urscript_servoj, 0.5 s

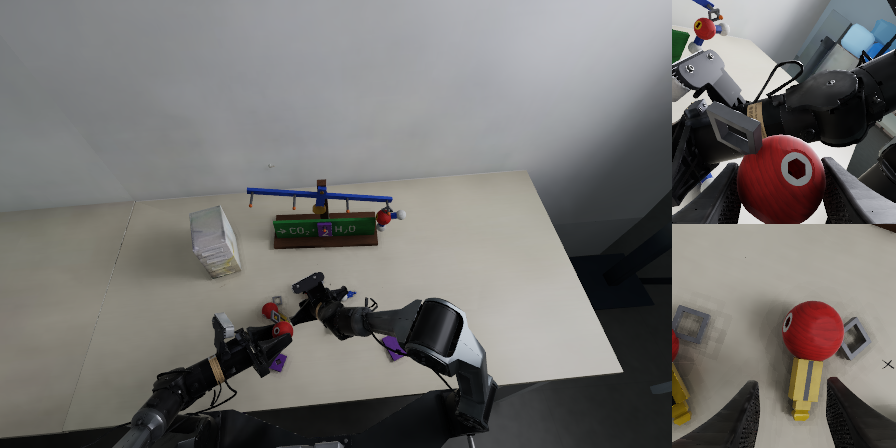R joints 57 113 -56 -80 18 104, 299 33 58, 56 30 -77, 45 -89 -2, 39. L joints -11 58 -5 68 -58 -78, 161 94 214, 45 -87 -18, -68 -47 57, 45. Camera -87 -25 983, 56 -3 -83, -9 -100 -3
servoj([0.9926, 1.9675, -0.9841, -1.3897, 0.3115, 1.8198]) # right
rq_move(156) # right
servoj([-0.1880, 1.0181, -0.0841, 1.1952, -1.0061, -1.3575]) # left
rq_move(139) # left

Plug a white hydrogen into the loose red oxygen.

servoj([0.9813, 1.9299, -1.0314, -0.9052, 0.5224, 1.6433]) # right
rq_move(143) # right
rq_move(255) # left
